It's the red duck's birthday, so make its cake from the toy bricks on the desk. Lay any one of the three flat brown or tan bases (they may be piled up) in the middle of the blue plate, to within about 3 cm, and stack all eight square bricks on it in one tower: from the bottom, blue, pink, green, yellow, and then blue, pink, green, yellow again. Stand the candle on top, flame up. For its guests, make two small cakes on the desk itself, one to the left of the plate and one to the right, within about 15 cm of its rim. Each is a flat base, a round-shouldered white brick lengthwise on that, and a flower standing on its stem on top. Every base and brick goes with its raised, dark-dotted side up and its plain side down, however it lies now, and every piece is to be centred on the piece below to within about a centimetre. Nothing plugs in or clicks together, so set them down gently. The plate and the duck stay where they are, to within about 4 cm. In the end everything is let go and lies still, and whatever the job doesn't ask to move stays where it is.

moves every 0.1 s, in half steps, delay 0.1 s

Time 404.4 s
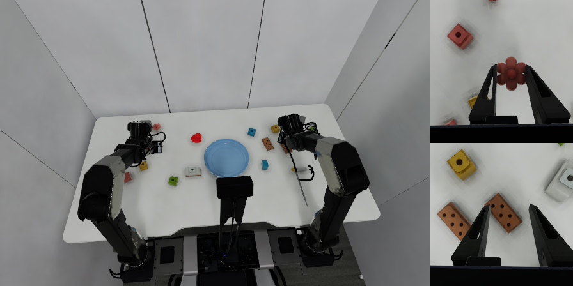C556 R579703395525576560592500462051 L433699382500577564600500500036

R533502500498524500500 L565494452502514500490
R535502500498524500500 L565494452500514500490
R535504500500524498500 L565496452500514500490
R535504500500524498500 L562498450500514500490
R535504500498524500500 L564502448500512500490
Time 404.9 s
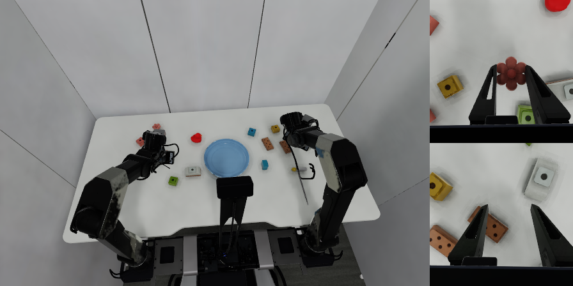C556 R587704395537576553582500442054 L448698371507577564599500490036

R537504501498524500500 L560500451502510500490
R533504500500522500500 L554502458502512501490
R520502499500514500500 L535498473502508501490
R518502500500512500500 L528500479
R523502501500516500500 L528500479
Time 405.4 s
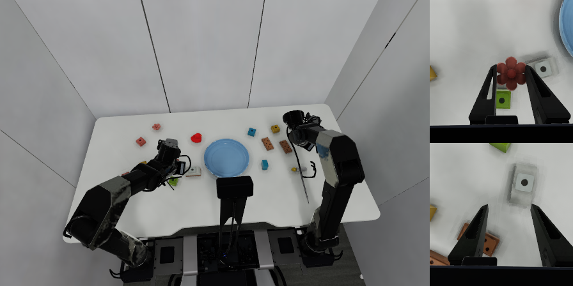C556 R594705395545577545571500429054 L458699362510576564599500484036

R523504501498516499500 L528502479
R518504500498512499500 L522502480
R515502501500508500500 L517502484
R512500499500506500500 L514502489
R512500499500506500500 L512506489
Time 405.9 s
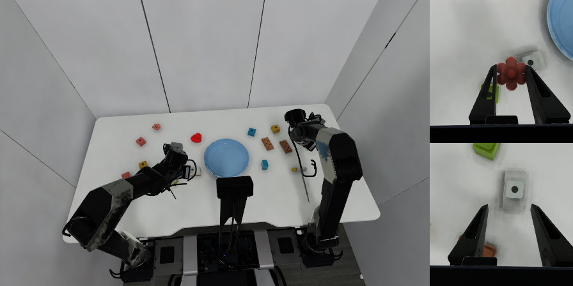C556 R598706395550577540563500422054 L463699359511576564599500484036

R515502501500508500500 L510510489
R518502500500508500500 L510512491
R516502500 L511510493
R510500500 L507506496
R504500499 L505502497
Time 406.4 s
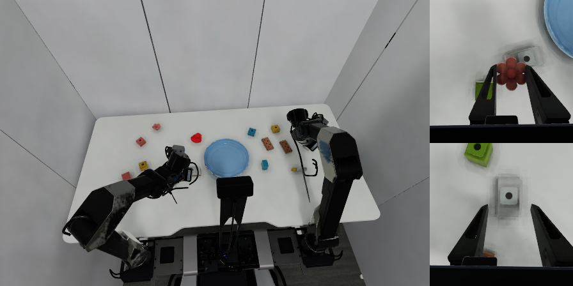C556 R600706395552577538559500420054 L465701357511576564599500484036

L503500497
L503500497
hold
hold
hold
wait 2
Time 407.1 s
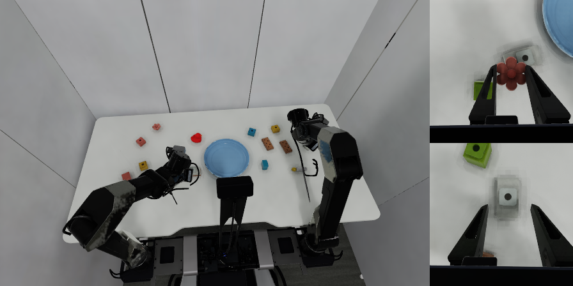C556 R601706395552577538559500419054 L465701357511576564599500483036

hold
R503508503500502500500 L512502507
R506516507 L522504513
R508526508 L531510519
R512530507498502500500 L534512523
R512530507 L527516520
R512528507 L520520514
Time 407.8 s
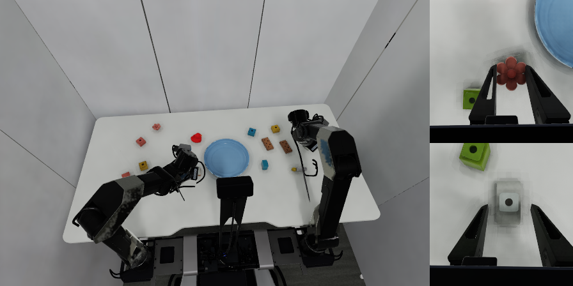C556 R603710397552577537558500418054 L470703360511576564599500483036

R510524506 L510520508
R507520504 L505518503
R505518505 L500512500
R505516503 L500506500
R502510501498500500464 L500500502500500500516
